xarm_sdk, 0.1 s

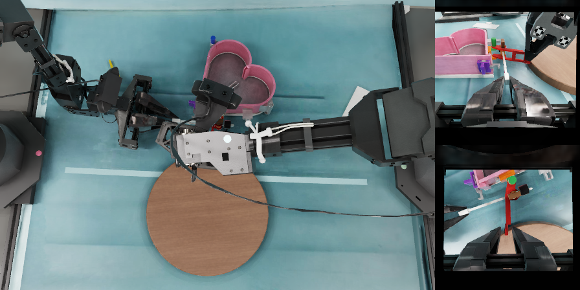R 32 40 47, 30 -10 -95, -35 -94 -1, 20. L 90 105 37, -14 -98 -15, -99 14 -3, 7. Camera -184 37 815, 27 -3 -96, 2 -100 4
right.set_servo_cartesian([31.9, 40.1, 46.7, -179.4, -18.2, -20.5])
right.set_gripper_position(255)
left.set_servo_cartesian([89.8, 104.5, 36.8, -169.7, -81.2, -108.4])
left.set_gripper_position(97)

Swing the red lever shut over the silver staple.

right.set_gripper_position(241)
left.set_servo_cartesian([89.7, 104.6, 36.7, -169.9, -81.1, -108.2])
left.set_gripper_position(0)
